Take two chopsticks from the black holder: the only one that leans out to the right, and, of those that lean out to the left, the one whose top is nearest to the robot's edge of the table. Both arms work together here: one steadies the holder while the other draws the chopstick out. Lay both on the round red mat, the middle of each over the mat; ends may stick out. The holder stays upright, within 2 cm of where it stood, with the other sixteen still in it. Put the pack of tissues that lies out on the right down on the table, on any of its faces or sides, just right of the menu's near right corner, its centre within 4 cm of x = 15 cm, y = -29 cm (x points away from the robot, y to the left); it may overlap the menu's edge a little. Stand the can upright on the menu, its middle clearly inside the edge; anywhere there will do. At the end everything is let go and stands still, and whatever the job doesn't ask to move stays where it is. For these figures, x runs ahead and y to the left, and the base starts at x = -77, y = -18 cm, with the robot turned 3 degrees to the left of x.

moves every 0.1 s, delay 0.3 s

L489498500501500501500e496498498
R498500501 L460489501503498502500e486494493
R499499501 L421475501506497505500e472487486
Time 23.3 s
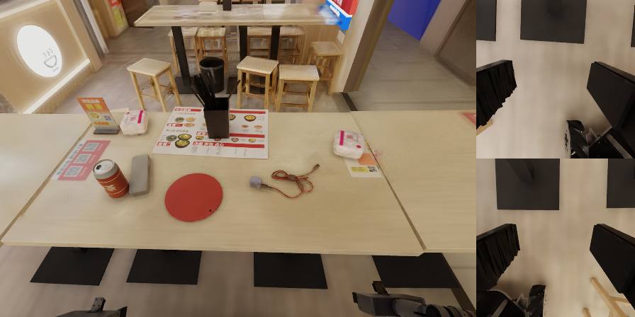C546 R604718299501594533600500497072e606624206 L393722291503593536600497499072e386619199 E500550

L389456503509497509500e460478481
L370433507513498514500e452470478
L364406514516501517500e449462478
L373384519517504520500e449456481
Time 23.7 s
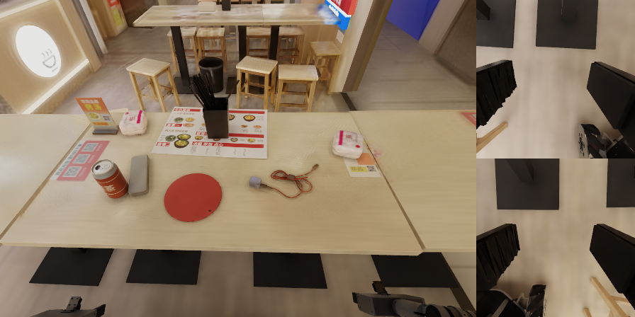C546 R604718299501594533600500497072e606624206 L370714293497591542600503500072e378615196 E500550

L431427514511502512500e472473489
L444421516511504513500e474472492
L437385528515509518500e467461492
L446376530515510520500e467458494
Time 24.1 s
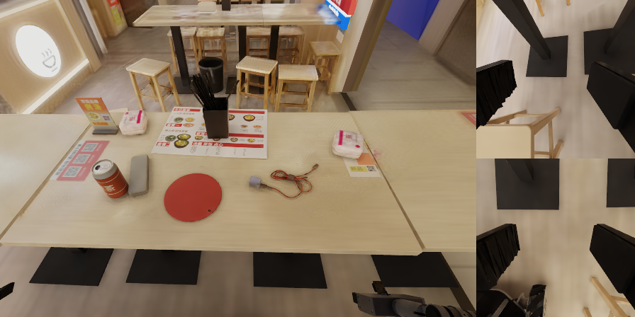C546 R604718299501594533600500497072e606624206 L319676300479576562596526501072e358600188 E500550

L471402525512509515500e476467497
L487441515507506509500e487480499
L496477506503501503500e495493500
L499495501
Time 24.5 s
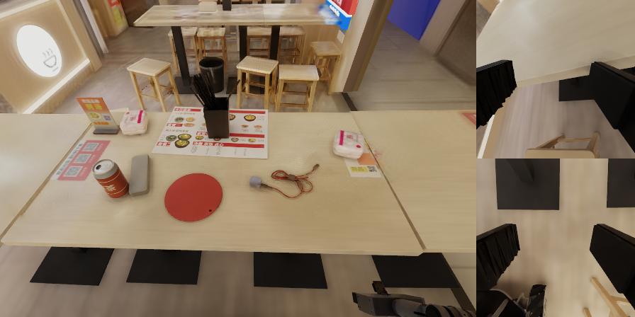C546 R604718299501594533600500497072e606624206 L298633312472556578587549496072e347587186 E500550

hold
hold
hold
hold
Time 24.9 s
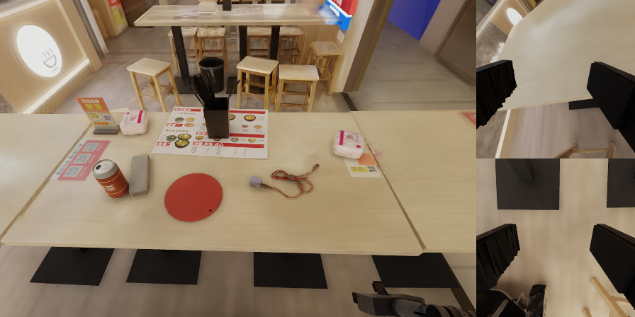C546 R604718299501594533600500497072e606624206 L296623314472551581584554496072e343582186 E500550

L513503510501502496500e498504505
L549511535503507488500e495515517
L594515562505514480500e493528534
L632508575505521474500e492536549
L654493571504526473500e494537559
L657478555503528476500e496532563
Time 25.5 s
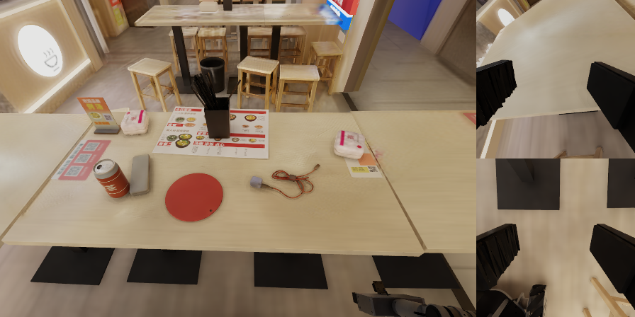C546 R604718299501594533600500497072e606624206 L311627323484552584590543490072e342586192 E500550

L641470534502527480500e498523559
L610471516501522486500e500515548
L565479506500513493500e500508531
L524491502500505498500e500503513
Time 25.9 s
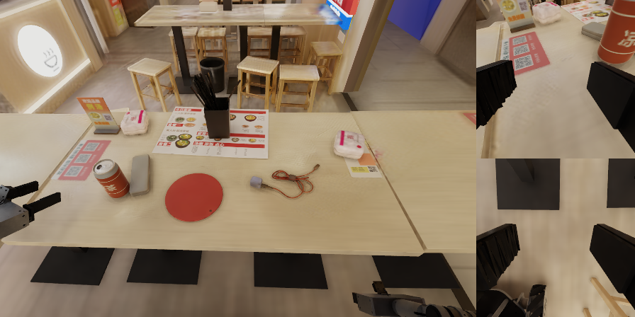C546 R604718299501594533600500497072e606624206 L374624347535547581590509456072e341599214 E500550

L504497501
hold
hold
hold
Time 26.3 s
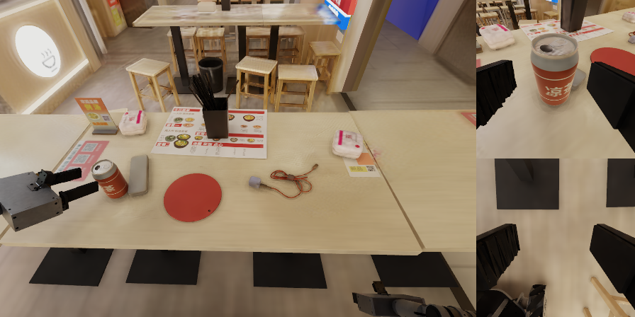C546 R602719296501594533600500498072e605625203 L396618344552543574582500443072e340604220 E500550

L502503503
L505506506
L507506507
L507506508
L507506508501499500500
L507506508
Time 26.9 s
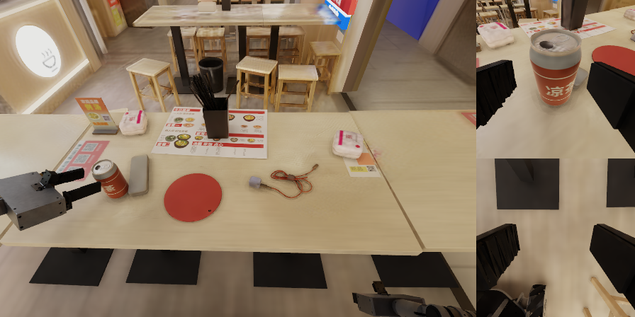C546 R604718299501594533600500497072e606624206 L399619350552543574582501442072e342604227 E500550

L507505508
L506504509e500501510
L506504510e500501510
L506505510
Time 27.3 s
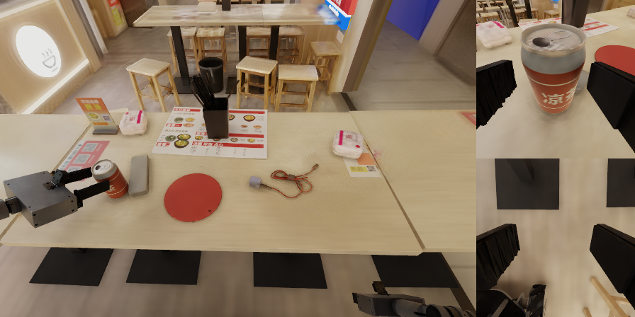C546 R604718299501594533600500497072e606624206 L402622353551543574582501443072e345607230 E500550

L506505509
L506504509
L504502506500500499484
L502500502500500499484
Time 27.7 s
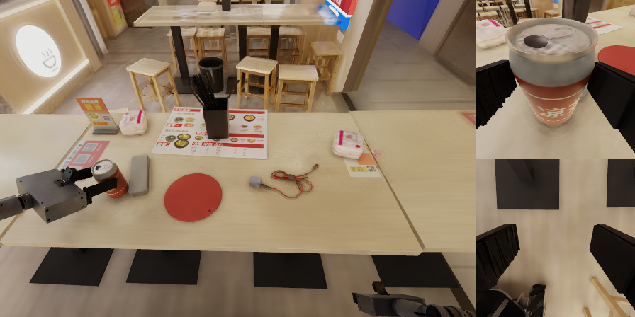C546 R604718299501594533600500497072e606624206 L405624357551543574582501443072e346608234 E500550

L500500500500500500491
L500500500500500500491
L500500500500500500491
L500493500
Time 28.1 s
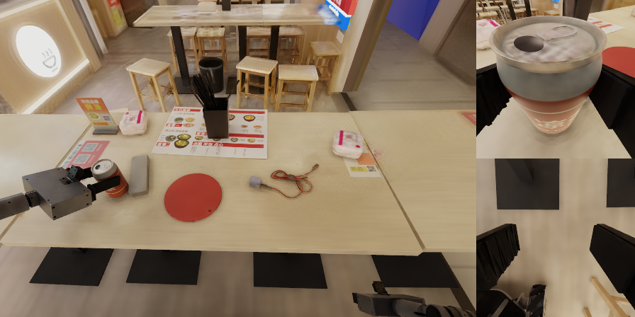C546 R604718299501594533600500497072e606624206 L406625359551542575582501443066e347609236 E500550

L500488500
L500486500
L500485500
L500485500
L500485500
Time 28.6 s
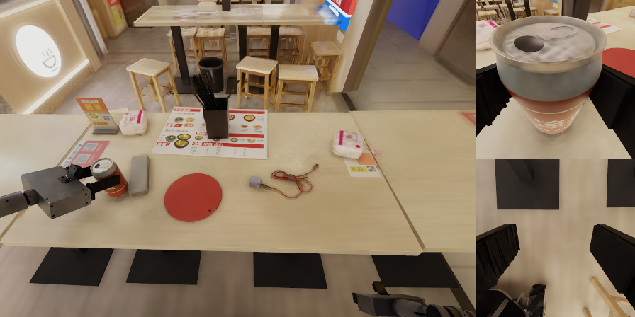C546 R604718299501594533600500497072e606624206 L406623359552543574582500443066e347609237 E500550

L500485501
L500485501
L500491500e494494503
L499497500e495495501
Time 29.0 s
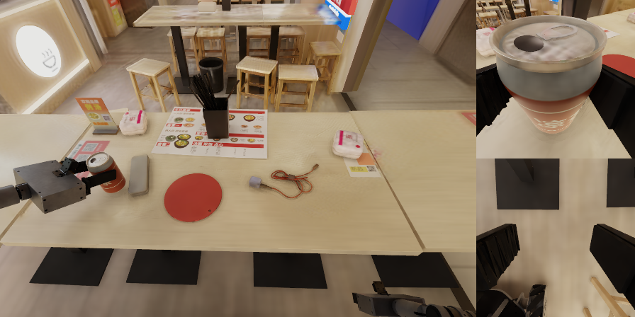C546 R604718299501594533600500497072e606624206 L406617359552543574582500443066e345608239 E500550

hold
hold
hold
hold
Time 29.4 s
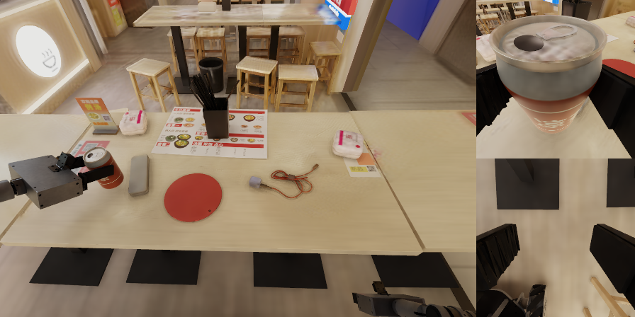C546 R604718299501594533600500497072e606624206 L406614359551543574582500443066e344606240 E500550

L507500502500501500490e501501504
L524500506500504498490e505503515
L545499510499507496490e509504528
L563497513499509496490e513503540
L574495515500511497490e517501548
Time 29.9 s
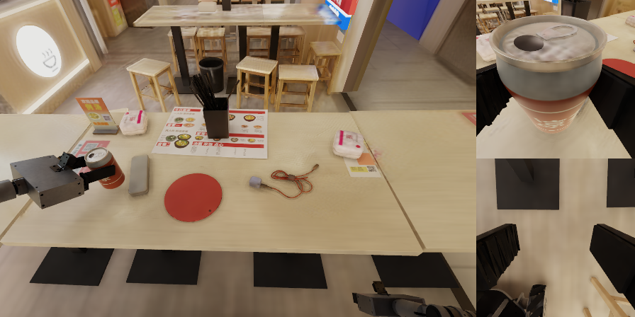C546 R604718299501594533600500497072e606624206 L408614360553543574581500442066e344606242 E500550

L578493514500513498490e520497553
L575491513501512500490e521492554
L568490512502510502490e521487551
L557491511502509503490e519484546
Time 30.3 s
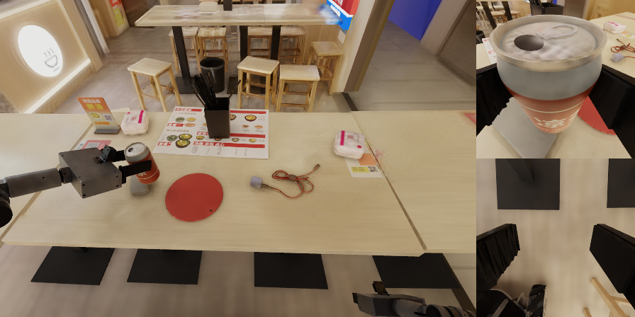C546 R604718299501594533600500497072e606624206 L436614364565541564572495431066e351607258 E500550

L544492511502507503490e516483538
L531494509502504503490e513485529
L517495506501502502490e508490517
L506498502e503496507
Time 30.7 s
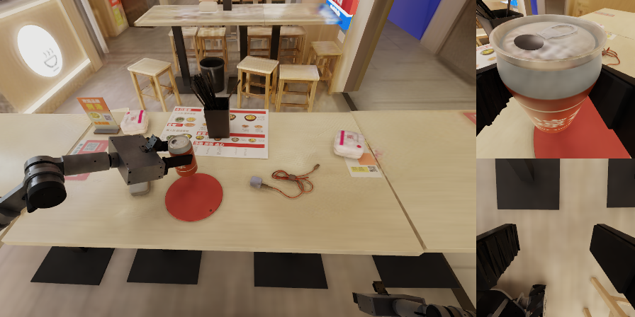C546 R604718299501594533600500497072e606624206 L463611368572542555561498421066e359602278 E500550

hold
hold
hold
hold
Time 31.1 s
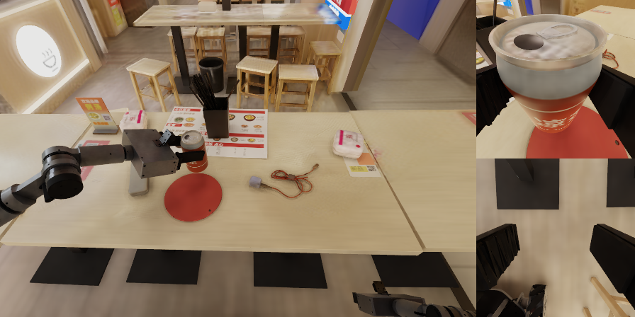C546 R604718299501594533600500497072e606624206 L469610369573543553559500419066e362598284 E500550

R510500498499500499500e505499499
R540497490498501497500e519496495
R578489481496501493500e538490489
R609476472494499490500e556482486
R625456472494496488500e570471484
R628435476494492487500e578458486
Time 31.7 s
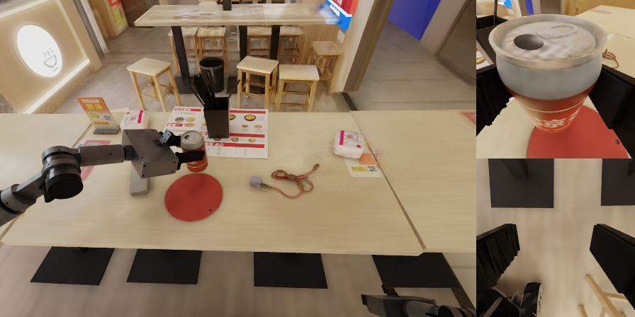C546 R615717296504595531600497497072e612622204 L469610369573543553559500419066e362598284 E500550

R617414485493487486500e581445492
R594399496493480486500e579433500
R563393508492473488500e572424509
R531397515489469490500e561421521
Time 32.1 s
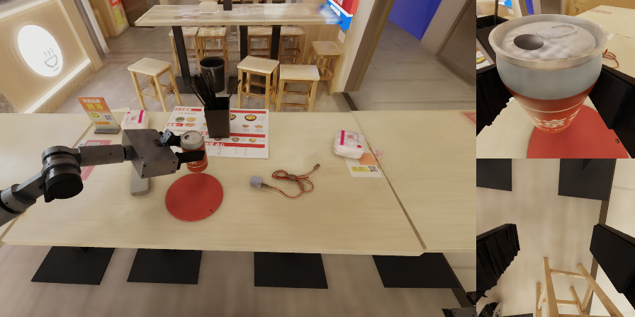C546 R665695284517596522598481507072e640608198 L469610369573543553559500419066e362598284 E500550

R501410517487466492500e548423531
R478427515486464494500e535430538
R466445510485466496500e523441541
R464462504485471497500e514454540
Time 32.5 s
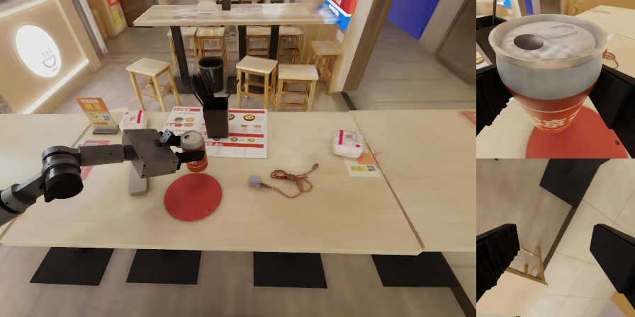C546 R684652284523596517582471549072e668579200 L467610365572543554560500420066e361599279 E500550

R469476500488477498500e508468532
R481487499493487499500e503482519
R494496499497495499500e501494508
hold
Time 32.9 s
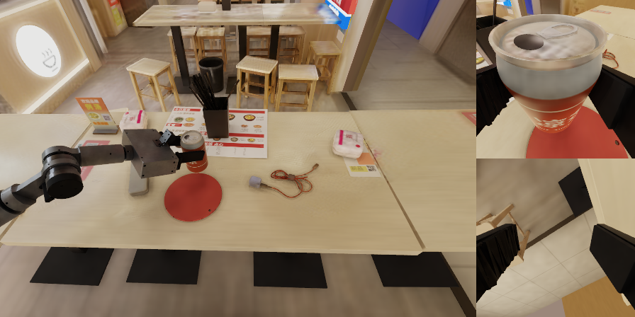C546 R671630288521597507549483586072e678556215 L467610365572543554560500420066e361599279 E500550

hold
hold
hold
R497501503499499501500e500499505
